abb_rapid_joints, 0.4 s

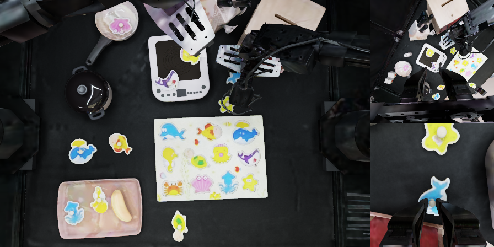R joints -29 14 27 -1 49 -103, 176 -159 16, 0 -1 -100, 23 97 -1, 12. L joints 20 19 -26 4 80 -15, 190 -4 260, 18 -25 -95, -80 -59 0, 28. Camera -12 3 677, 7 -2 -100, 1 -100 2
T_ROB_R: MoveAbsJ [-29.3,14.1,26.8,-0.7,49.1,-102.7], vmax, fine, tool0;
T_ROB_R: g_MoveTo 12.0;
T_ROB_L: MoveAbsJ [20.1,18.6,-26.2,4.5,80.1,-14.9], vmax, fine, tool0;
T_ROB_L: g_MoveTo 28.5;

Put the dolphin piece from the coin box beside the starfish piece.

T_ROB_R: MoveAbsJ [-27.9,10.1,27.3,-0.8,51.5,-101.6], vmax, fine, tool0;
T_ROB_R: g_MoveTo 22.8;
T_ROB_L: MoveAbsJ [18.8,8.0,-8.4,3.4,72.0,-13.2], vmax, fine, tool0;
T_ROB_L: g_MoveTo 33.6;
